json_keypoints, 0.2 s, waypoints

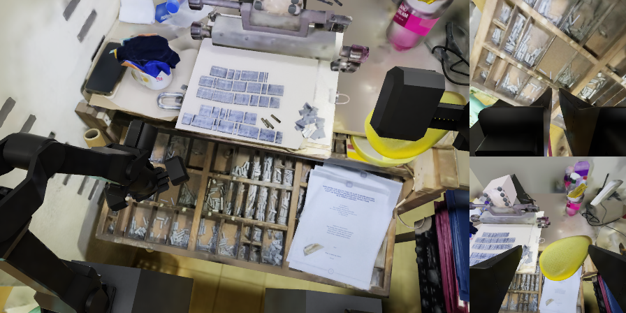R 283 -233 342, 80 -1 -60, -2 -100 -1, 86. L 259 195 -95, 15 -3 -99, 48 -87 11, 9. Camera 60 -24 614, 40 5 -92, 12 -99 0
{"right": {"points": [187.1, -232.0, 414.3, 283.9, -179.9, 342.8, 282.0, -285.7, 341.6]}, "left": {"points": [240.9, 199.0, 23.5, 266.4, 182.4, -93.5, 252.5, 207.5, -96.5]}}

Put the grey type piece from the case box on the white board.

{"right": {"points": [187.1, -232.0, 414.3, 283.9, -179.8, 342.9, 282.1, -285.8, 341.6]}, "left": {"points": [244.2, 195.2, -31.7, 270.2, 176.3, -148.2, 257.1, 202.2, -151.7]}}
